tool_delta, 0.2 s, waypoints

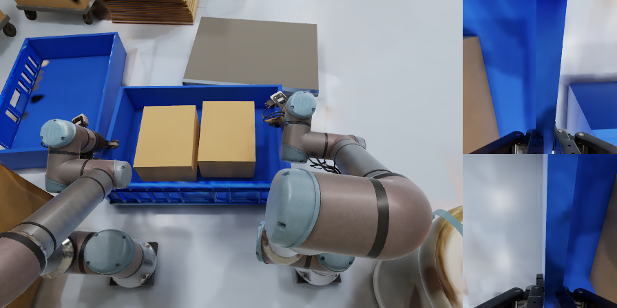R 180 875 618, 0 91 42, -100 0 1, 9. L -468 875 534, 0 91 42, -100 0 0, 10. Camera 1012, -2 87 49, 100 2 0

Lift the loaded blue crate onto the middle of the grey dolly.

R487501477499498500491 L486498478501498500490
